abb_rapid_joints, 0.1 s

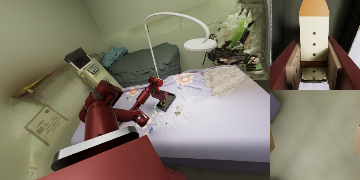R joints 119 -77 -85 -77 19 53 -9, 518 -402 -19, 52 2 -85, 0 -100 -2, 74. L joints 41 76 -100 -80 -12 103 -19, 468 598 82, 11 -4 -99, 50 -86 9, 16. Base. Head 68 56. Camera 232 67 804, 8 78 -63, 85 -38 -36
T_ROB_R: MoveAbsJ [118.6,-76.9,-85.1,-76.9,18.8,52.9,-9.4], vmax, fine, tool0;
T_ROB_R: g_MoveTo 73.9;
T_ROB_L: MoveAbsJ [40.6,76.4,-100.1,-79.7,-11.7,102.7,-18.6], vmax, fine, tool0;
T_ROB_L: g_MoveTo 16.3;
Set_base [0.0,0.0,0.0];
Set_head [67.6,55.9];

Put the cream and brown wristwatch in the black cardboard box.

T_ROB_L: MoveAbsJ [41.5,76.4,-100.0,-77.0,-12.0,99.1,-16.6], vmax, fine, tool0;
T_ROB_L: g_MoveTo 0.0;
Set_base [-0.2,0.0,0.0];
Set_head [67.5,55.9];
